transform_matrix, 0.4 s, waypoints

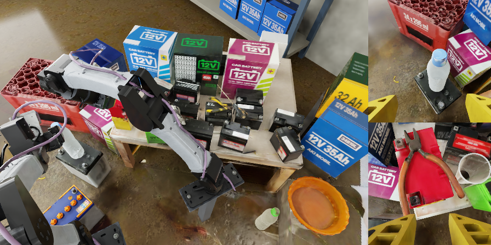R 405 -13 217, 34 -46 -82, -77 -63 4, 31. L 376 221 188, 80 -1 -60, -2 -100 0, 64. Camera -204 2 850, 51 -27 -82, -47 -88 0
right matrix: 0.536 -0.774 0.338 0.405 -0.620 -0.632 -0.465 -0.013 0.573 0.039 -0.818 0.217; gripper: 0.031
left matrix: 0.596 -0.021 0.803 0.376 -0.016 -1.000 -0.015 0.221 0.803 -0.004 -0.596 0.188; gripper: 0.064

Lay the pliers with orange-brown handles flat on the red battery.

right matrix: 0.527 -0.774 0.350 0.391 -0.632 -0.633 -0.447 -0.013 0.568 0.014 -0.823 0.238; gripper: 0.032
left matrix: 0.596 -0.021 0.803 0.376 -0.016 -1.000 -0.015 0.221 0.803 -0.004 -0.596 0.187; gripper: 0.065
